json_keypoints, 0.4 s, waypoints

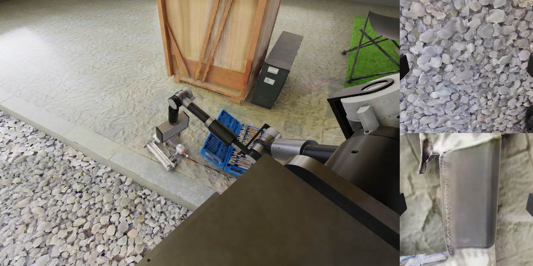R 665 -349 53, 21 0 -98, -1 -100 -1, 82. L 531 415 212, -1 0 -100, -1 -100 0, 82. Base. Head -42 50. Camera 126 -53 822, 48 -43 -77, -67 -74 0
{"right": {"points": [639.2, -349.2, 170.1, 665.2, -298.0, 53.1, 664.0, -399.7, 52.5]}, "left": {"points": [532.5, 414.4, 331.8, 530.4, 363.9, 211.7, 531.8, 465.8, 212.0]}, "base": [0.0, 0.0, 0.000], "head": [-0.728, 0.872]}

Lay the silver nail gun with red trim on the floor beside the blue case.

{"right": {"points": [643.8, -349.3, 145.0, 669.3, -298.1, 27.9, 668.1, -399.8, 27.3]}, "left": {"points": [532.6, 414.4, 331.6, 530.3, 364.0, 211.4, 531.7, 465.9, 211.9]}, "base": [0.0, 0.0, -0.001], "head": [-0.727, 0.872]}
